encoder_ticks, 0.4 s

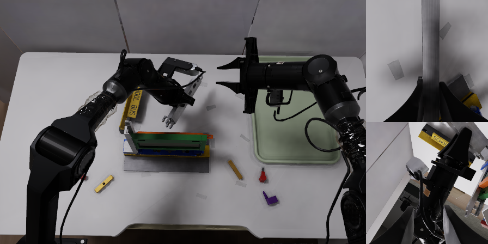R joints 9 99 -82 57 57 57, 405 -92 291, 32 76 -57, -86 -3 -52, 27. L joints -26 130 -104 -26 55 13, 425 10 102, 7 -45 -89, -46 -81 37, 14. Camera 32 2 929, 37 0 -93, 2 -100 1
2146,3176,1115,2694,2694,2699,27,1753,3527,867,1751,2672,2196,14

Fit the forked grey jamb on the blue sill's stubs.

2147,3176,1115,2694,2693,2700,28,1790,3481,888,1620,2681,2090,0
